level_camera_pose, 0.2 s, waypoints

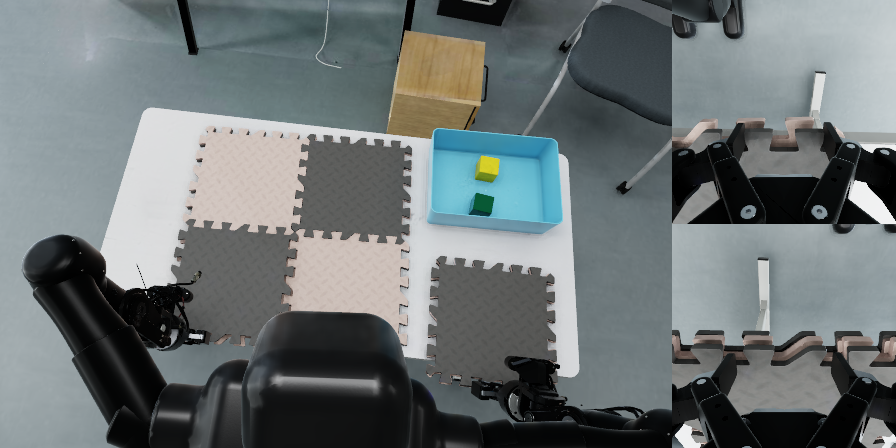R 387 1176 65, 3 97 26, -99 0 11, 85. L -333 1198 172, 1 100 6, -100 0 10, 73. Camera 1219, 2 93 36, 100 -2 0
R597794266503597526401500511085 L417800293501600506400500510073

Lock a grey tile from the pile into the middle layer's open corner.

R597794266503596526401500511085 L417801293500600505400500509062
